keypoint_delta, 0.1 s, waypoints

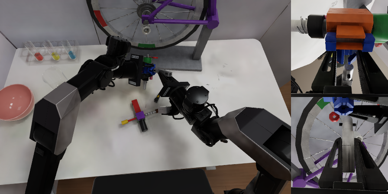R 62 541 336, -46 15 87, -78 -53 -33, 16. L 18 583 380, 73 58 36, 11 -62 77, 30. Camera 696, 0 91 42, 100 0 0

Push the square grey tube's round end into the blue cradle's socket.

R498504501488497494513514505 L500500500497518477503481523
